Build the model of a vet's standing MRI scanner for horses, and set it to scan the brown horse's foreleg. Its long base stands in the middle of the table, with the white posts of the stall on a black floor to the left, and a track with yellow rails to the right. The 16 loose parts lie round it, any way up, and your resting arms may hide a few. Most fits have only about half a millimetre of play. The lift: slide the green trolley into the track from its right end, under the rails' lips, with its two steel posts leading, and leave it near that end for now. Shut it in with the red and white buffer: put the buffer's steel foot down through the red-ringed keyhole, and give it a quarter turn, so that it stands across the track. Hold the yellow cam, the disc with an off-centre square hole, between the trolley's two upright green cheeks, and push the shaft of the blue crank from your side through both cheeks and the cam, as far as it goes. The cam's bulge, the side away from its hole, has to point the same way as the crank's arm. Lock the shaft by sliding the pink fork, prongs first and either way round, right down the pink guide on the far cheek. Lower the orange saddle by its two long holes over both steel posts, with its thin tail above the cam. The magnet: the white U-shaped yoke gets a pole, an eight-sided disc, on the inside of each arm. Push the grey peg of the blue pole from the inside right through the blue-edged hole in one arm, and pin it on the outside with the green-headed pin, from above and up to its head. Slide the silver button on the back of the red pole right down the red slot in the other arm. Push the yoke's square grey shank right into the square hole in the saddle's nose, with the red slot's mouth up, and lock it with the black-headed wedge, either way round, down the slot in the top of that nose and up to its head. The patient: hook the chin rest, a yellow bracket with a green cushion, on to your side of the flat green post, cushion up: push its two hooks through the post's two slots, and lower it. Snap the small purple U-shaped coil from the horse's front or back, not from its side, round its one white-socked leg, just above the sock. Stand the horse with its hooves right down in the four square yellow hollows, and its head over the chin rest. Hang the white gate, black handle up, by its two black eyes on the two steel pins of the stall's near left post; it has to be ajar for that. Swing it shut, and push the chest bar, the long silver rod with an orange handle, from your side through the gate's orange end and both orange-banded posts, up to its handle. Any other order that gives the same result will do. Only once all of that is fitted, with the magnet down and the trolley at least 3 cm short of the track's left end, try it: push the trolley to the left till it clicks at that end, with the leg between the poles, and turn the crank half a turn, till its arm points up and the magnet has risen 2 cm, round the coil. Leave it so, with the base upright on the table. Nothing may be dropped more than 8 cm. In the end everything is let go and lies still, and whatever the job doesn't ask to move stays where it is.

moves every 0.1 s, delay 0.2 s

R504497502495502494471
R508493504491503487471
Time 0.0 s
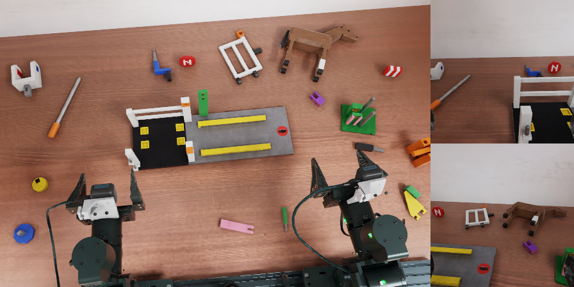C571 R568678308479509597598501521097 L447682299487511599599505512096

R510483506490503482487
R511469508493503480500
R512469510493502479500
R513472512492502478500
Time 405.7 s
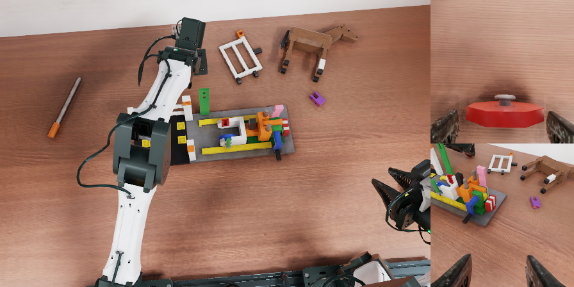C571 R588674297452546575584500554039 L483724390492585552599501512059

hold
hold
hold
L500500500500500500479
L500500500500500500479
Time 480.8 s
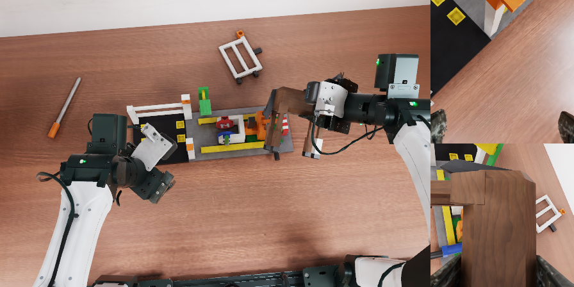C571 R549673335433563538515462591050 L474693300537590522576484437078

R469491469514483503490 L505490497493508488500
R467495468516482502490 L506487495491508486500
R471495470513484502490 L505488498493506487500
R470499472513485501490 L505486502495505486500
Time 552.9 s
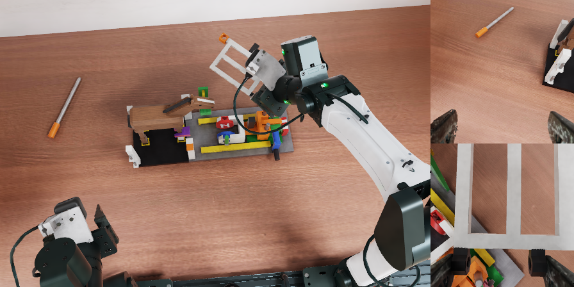C571 R530685351463580547556479580064 L439675276468558575592501538055

R488461478518480501490 L513495506490513501500
R487465475519479500490 L516492507490516501500
R484471472520476499490 L519492508488519501500
R480473474522475499490 L521492509488520500500
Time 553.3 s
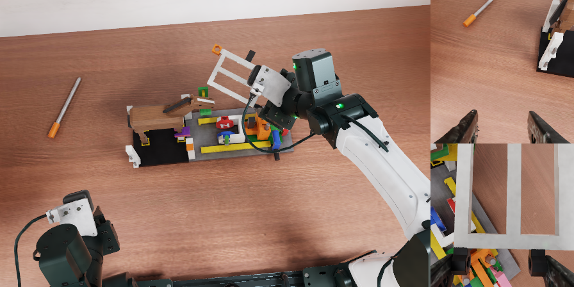C571 R530679341457576549542469585064 L442678278476567570596504529034

R477481478522475499490 L522492509489521500500
R475487479521475498490 L522492509489521500500
R472493481521476498490 L522493509489522499500
R470495482521476498490 L523493510489522499500
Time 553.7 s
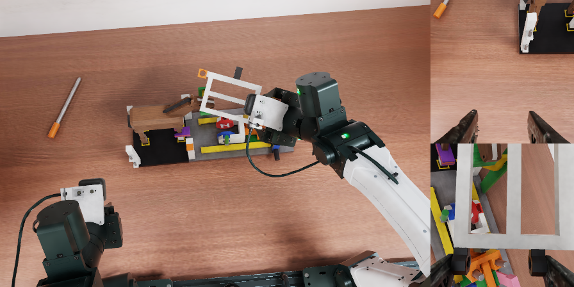C571 R526678331449570550521454586064 L448678280490578562599506509034

R468499483521476498490 L524493510490522498500
R466501483521476498490 L524493510490522498500
R466503482521477499490 L524493509491522498500
R466505480520477499490 L524492509491522497500
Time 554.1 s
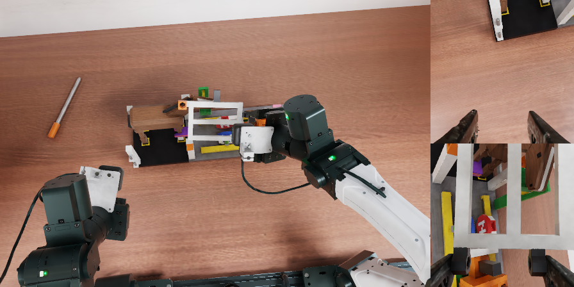C571 R518684325440563549500439579064 L454679283503587549599504487034

R469507477519477498490 L525493508491522497500
R470510475519478498490 L526494509491523496500
R472511473519478498490 L527496509490523496500
R474511471519478499490 L527496509491522495500
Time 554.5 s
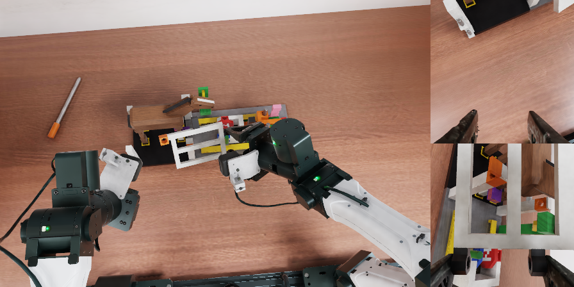C571 R510690316431556546482425564064 L461680286515593533594497467034

R476509469520479499490 L527497509491522495500
R478508467520479500490 L527498508490522495500
R481506467520480500490 L528499508490522494500
R485504470518482500490 L528500508491520494500
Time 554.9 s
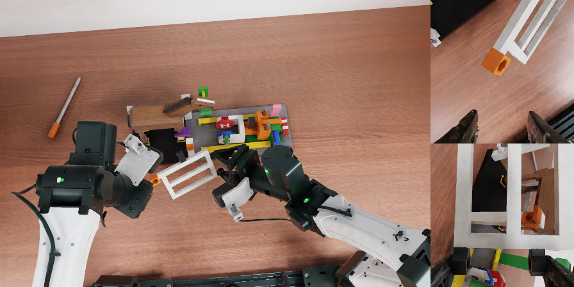C571 R504697305423549540469416544064 L468681288524596515585487448034

R487499479514486501490 L522498506495515494500
R489493490509491501490 L521498505495514494500
R490489498506494502490 L521498505494514494500
R490487501505496503490 L521500506493514494500
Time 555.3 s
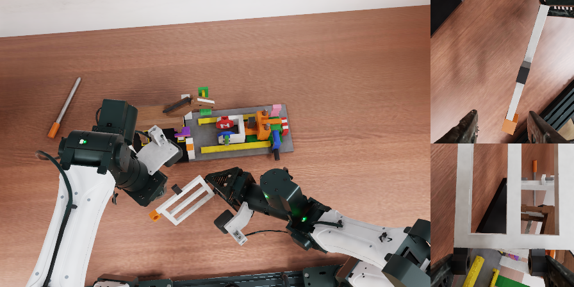C571 R502702296418546534462411526064 L475683290529596500573478436034

R490487501504496504490 L516498504496510495500
R490487501503497504490 L514497503497508496500
R490487501503497504490 L514496502497507496500
R491488501503497504490 L514498503496507496500
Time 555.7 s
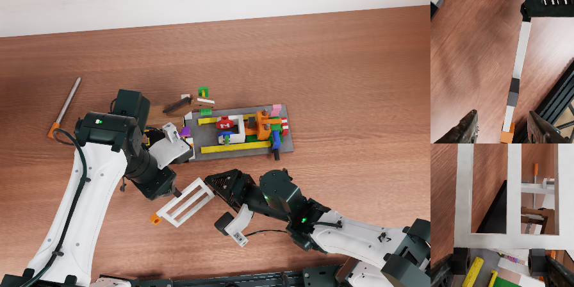C571 R502702295418546534461411524064 L479685291531594490565471430034

R492489502502498503490 L513498503496507496500
R494491503502499502490 L513498503497507496500
R495491504 L514498503497507495500
R497494503 L512497502497506496500
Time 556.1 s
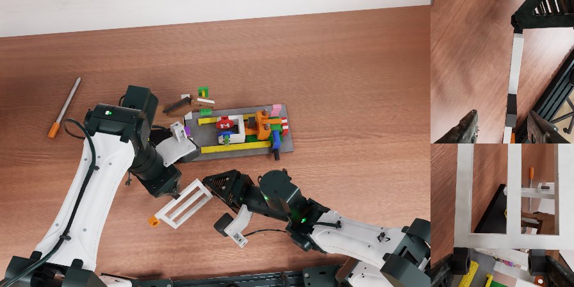C571 R501701294416543533462410522064 L482686292532593484560467428034

R499497502 L509496502498504496500
L507495502500503497500
L506494502500502497500
L506495502500502497500
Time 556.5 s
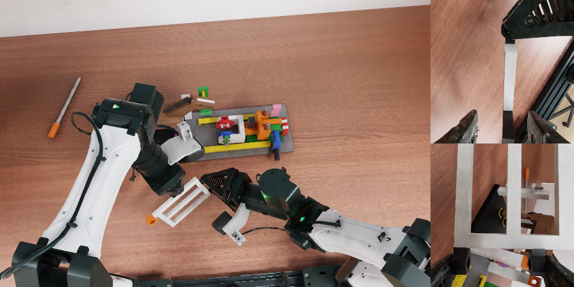C571 R500699295415542533463409520064 L484687292533592480557464426034

L506495502500502497500
L505496501
L503498500
hold
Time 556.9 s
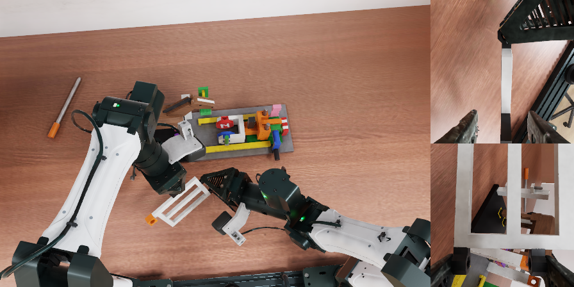C571 R500699295415542533463409520064 L485686292534592480555463425034

hold
hold
hold
L502508499
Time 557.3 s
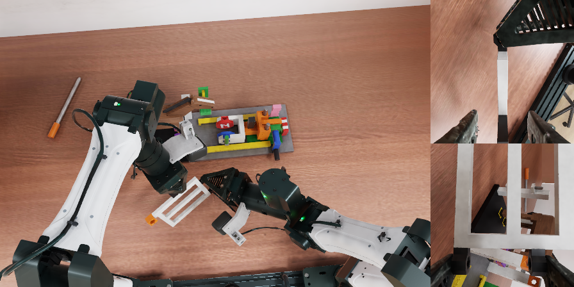C571 R500699295415542533463409520064 L486686292535591479554462425034

L505515498500499500500
L506521494
L505523490497497501500
L502516491497496501500
L502513491498496501500
L502512493498496501500
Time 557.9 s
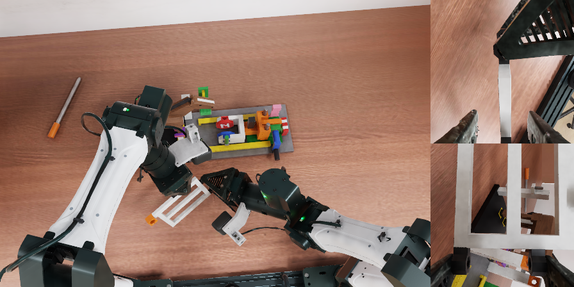C571 R500699295415542533463409520064 L488690292535591480552463423034

L501511492498497501500
L501510493499497501500
L501511493499497501500
L500509493499497501500
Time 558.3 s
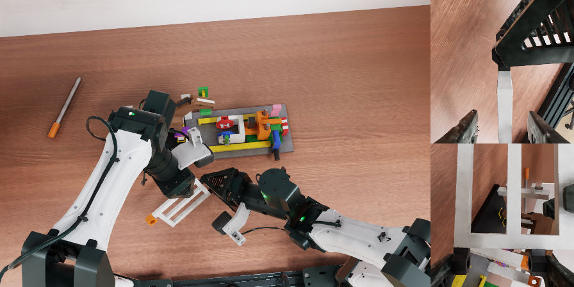C571 R500699295415542533463409520064 L489693291535591480553463424034

L500509493499497501500
L500509493
L500507493
L499505494
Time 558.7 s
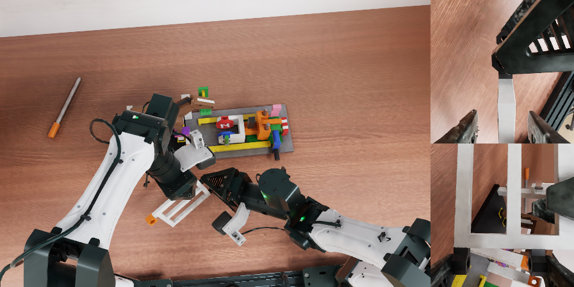C571 R500699295415542533463409520064 L490696291535591480553463424034

L498503495499497500488
L498503495499497500488
L498503495499497500494
L497503495
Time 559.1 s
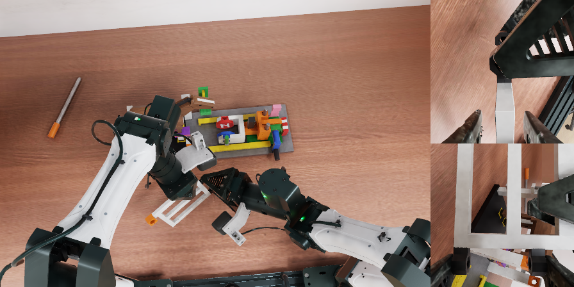C571 R500699295415542533463409520064 L490696291535591479553462424026

L498501497
L498500499
L499499500501499500492
L499500499500500500492
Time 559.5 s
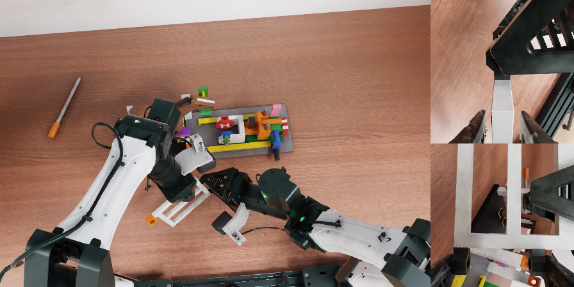C571 R500699295415542533463409520064 L490697289535591479555462426023

hold
hold
hold
hold
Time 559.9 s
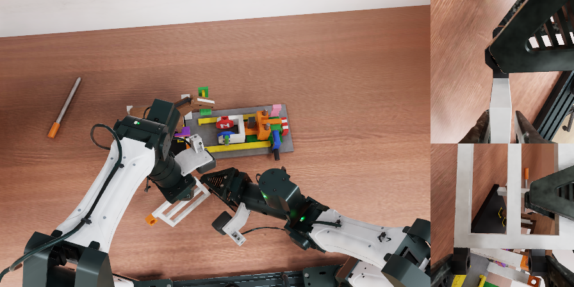C571 R500699295415542533463409520064 L490697289535591479555462426015

L500500500500500500486
L500500500500500500486
L501500499500500500495
L501500500500500500495
L500500500500500500495
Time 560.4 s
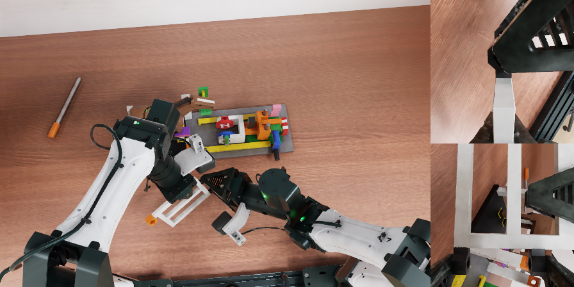C571 R500699295415542533463409520064 L490697289535591479555462426006

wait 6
R500500500500500500516
R500500500500500500516
R500500500499500500511
hold
hold
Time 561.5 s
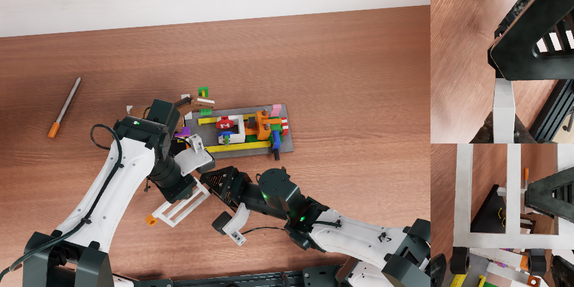C571 R499699295415542533463409520078 L490697289535591479555462426006

hold
R500502499
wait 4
R511495496 L496500502498493503495
R521490493501500500500 L491500503495485506495
R528483490 L488500504494479508495
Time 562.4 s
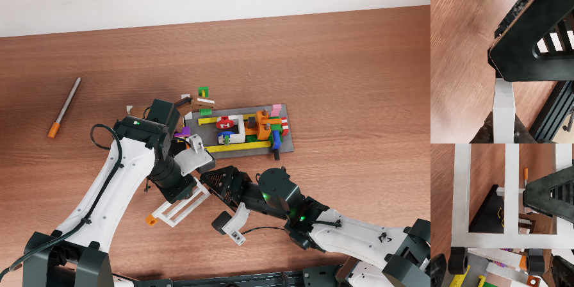C571 R500699295416543532462410521078 L490697289535591479556462426006

R532490484 L486500506494476510495
R535505495496502496500 L485499506495476510495
R535513508492505495500 L486498506496477510495
R528518512491505495500 L487498505497481509495
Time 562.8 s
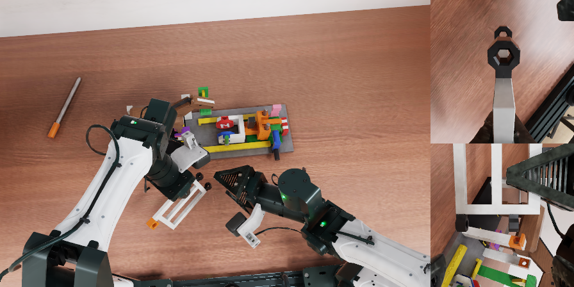C571 R508691294416541535465409522078 L488698290533592480569462439006

R527514512490506496500 L487498505497481509495
R528510514489507497500 L486498505496481509495
R523504514493506499500 L487498505497483508495
R524499514493507501500 L487497506497482508495
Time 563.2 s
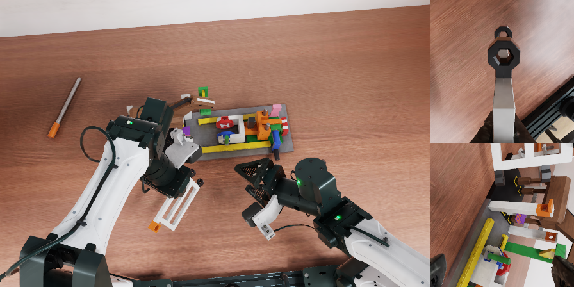C571 R520697299423552538462416538078 L485698291531594482582465455006

R529502512490508500500 L486497506498480509495
R523501509492506501500 L488496506498483508495
R524497509492507502500 L487496506498481508495
R529498508490509503500 L485496507498479509495
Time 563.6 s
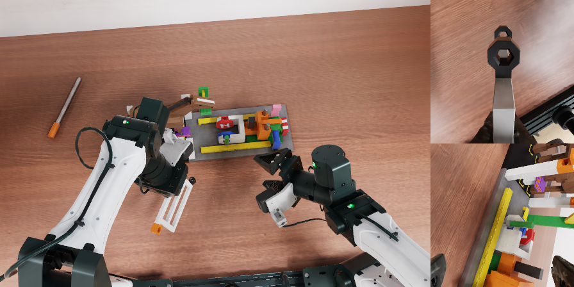C571 R530699305430559541466422553078 L483698291528595483590468471006

R521497506493506503500 L487496507499483508495
R521495504493507504500 L487495507499482508495
R527496502490509505500 L486495507498479509495
R533495502489512507500 L483495507498476510495
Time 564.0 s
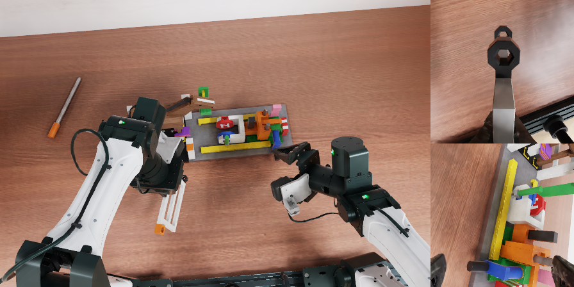C571 R540700308435563542474430566078 L480698292525595484596473488006

R532492501489513508500 L483494508499474510495
R530490498490513509500 L482494509499474510495
R528488497491513510500 L482494509499474510495
R527487496491513512500 L482496509498473511495
